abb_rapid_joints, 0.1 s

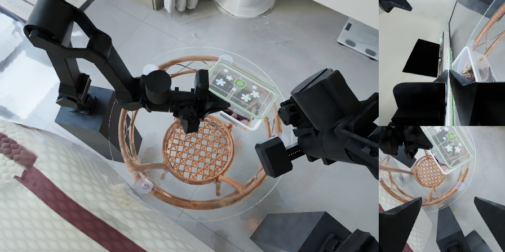R joints -8 80 83 -76 7 14, 114 -138 228, 21 25 -94, 82 -58 3, 85. L joints 2 105 22 76 -8 73, 168 18 110, 48 -87 -11, -29 -3 -96, 1. Camera -114 -41 721, 29 17 -94, 51 -86 0
T_ROB_R: MoveAbsJ [-8.0,79.5,83.3,-75.9,6.5,14.3], vmax, fine, tool0;
T_ROB_R: g_MoveTo 85.0;
T_ROB_L: MoveAbsJ [2.1,105.2,22.4,76.2,-8.4,73.1], vmax, fine, tool0;
T_ROB_L: g_MoveTo 0.7;

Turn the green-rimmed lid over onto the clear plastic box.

T_ROB_R: MoveAbsJ [-9.4,79.2,82.4,-75.4,5.8,15.0], vmax, fine, tool0;
T_ROB_R: g_MoveTo 86.0;
T_ROB_L: MoveAbsJ [1.7,106.8,21.9,78.9,-8.9,73.3], vmax, fine, tool0;
T_ROB_L: g_MoveTo 0.0;
